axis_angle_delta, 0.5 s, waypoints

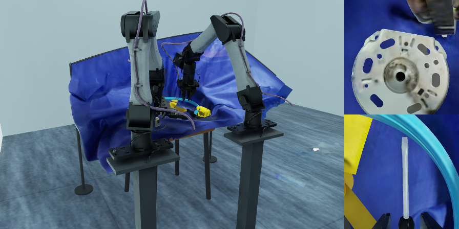R 431 -182 66, 26 -5 -97, -23 -97 -1, 21. L 290 69 45, 51 -9 -86, -19 -98 -1, 90. Camera -790 529 421, 85 -44 -30, -46 -89 0

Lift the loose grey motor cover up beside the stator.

right position: -7.8 0.9 9.2; rotation: -0.06 -0.56 0.82 22.5; gripper: 4.0
left position: 1.7 -0.4 -2.5; rotation: -0.97 -0.25 -0.04 0.9
